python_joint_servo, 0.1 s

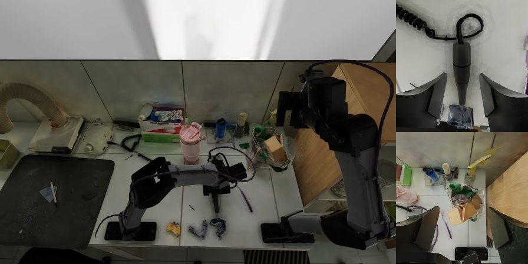R joints 21 76 116 -76 17 11, 276 -254 424, 83 -1 -55, 0 -100 1, 87. L joints -67 115 80 -50 -19 -73, 165 -28 31, 33 6 -94, 11 -99 -2, 58. Camera -159 34 956, 57 1 -82, 1 -100 -1
right.servo_j([0.358, 1.330, 2.033, -1.325, 0.304, 0.196])
right.gripper.move(0.087)
left.servo_j([-1.178, 2.011, 1.400, -0.881, -0.330, -1.276])
left.gripper.move(0.058)

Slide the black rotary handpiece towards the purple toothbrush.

left.servo_j([-1.171, 2.013, 1.368, -0.838, -0.330, -1.277])
